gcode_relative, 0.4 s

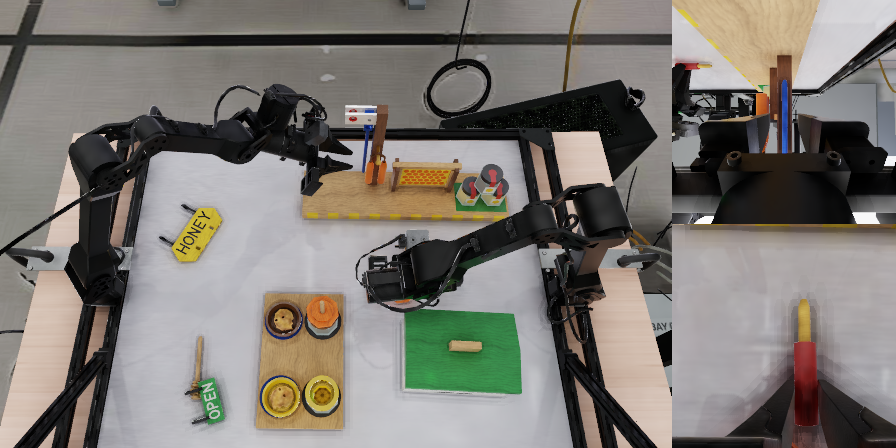R 53 -149 21, 49 1 -87, 3 -100 0, 12. L 248 -22 113, -1 -91 -42, 100 -1 0, 29. Camera -314 8 1000, 43 -1 -90, 0 -100 1

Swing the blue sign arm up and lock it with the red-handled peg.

T1 G91 G1 X-0.4 Y1.0 Z28.1 A0.2 B0.0 C-0.2 S4.5
T2 G91 G1 X0.0 Y0.0 Z0.0 A0.0 B0.0 C0.0 S27.7
